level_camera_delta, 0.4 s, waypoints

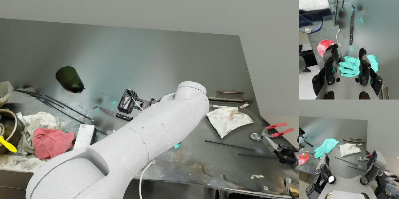R 384 498 181, -16 28 95, 99 5 15, 120. L -37 597 285, -56 79 26, 31 -10 95, 59. Camera 738, 0 86 51, 100 0 0

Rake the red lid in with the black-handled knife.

done
